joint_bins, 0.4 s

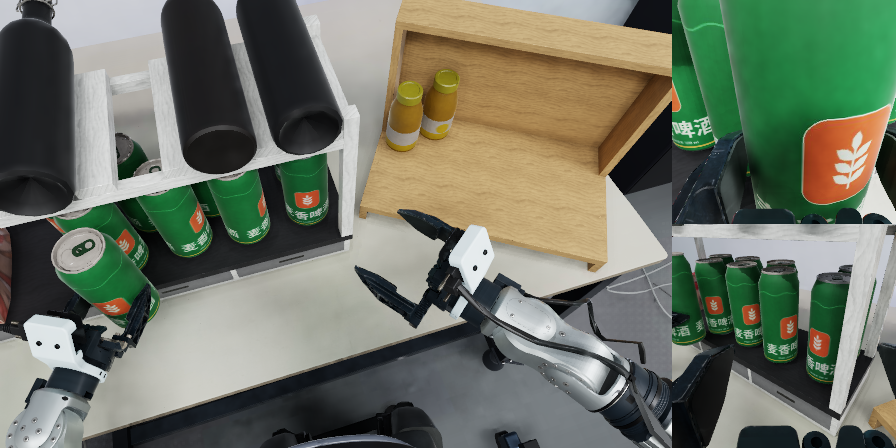R joints -12 -73 11 -38 74 10 2, 293 -85 220, 71 70 -2, 70 -71 0, 85. L joints -1 30 33 -24 -30 38 -35, 322 240 144, 95 -32 -7, -32 -95 3, 65. Camera 64 9 681, 49 -8 -87, -16 -99 0

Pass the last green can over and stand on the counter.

127 127 128 128 128 129 128 255 112 130 134 150 142 127 150 153
